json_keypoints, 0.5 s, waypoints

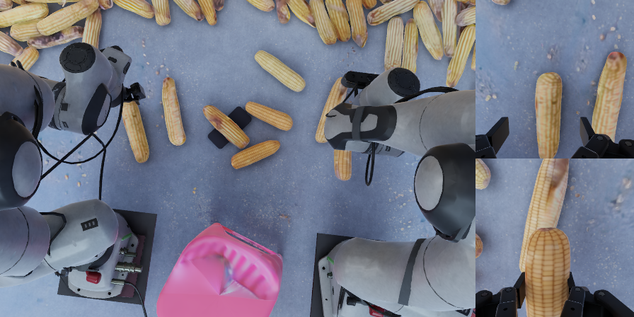R 374 -280 109, -5 10 -99, 2 -100 -10, 48. L 356 333 139, 0 1 -100, 41 -91 -1, 83. Camera 71 -16 1304, 15 2 -99, 11 -99 0
{"right": {"points": [379.5, -291.7, 228.5, 373.1, -246.7, 112.5, 374.5, -314.0, 106.0]}, "left": {"points": [356.0, 332.2, 259.4, 377.1, 285.9, 139.1, 335.0, 380.1, 139.7]}}

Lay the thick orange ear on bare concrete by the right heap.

{"right": {"points": [369.4, -345.2, 217.3, 371.1, -327.3, 97.9, 366.9, -354.9, 96.9]}, "left": {"points": [356.0, 332.4, 259.4, 377.1, 285.9, 139.1, 334.8, 380.5, 139.8]}}
